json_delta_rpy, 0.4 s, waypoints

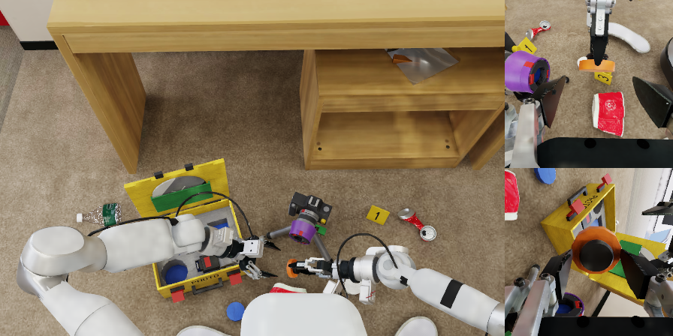R 347 -57 282, 17 84 -52, 3 52 85, 52. L 353 -1 315, -9 -79 -61, -99 16 -6, 75. Camera -8 50 1581, 47 1 -88, 0 -100 -1

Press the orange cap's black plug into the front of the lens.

{"right": {"position": {"x": -0.1, "y": 0.4, "z": 0.3}, "grip": 0.30}, "left": {"position": {"x": -3.4, "y": -43.4, "z": -35.2}, "rotation": {"roll": 0.2, "pitch": 0.2, "yaw": -0.2}, "grip": 0.75}}
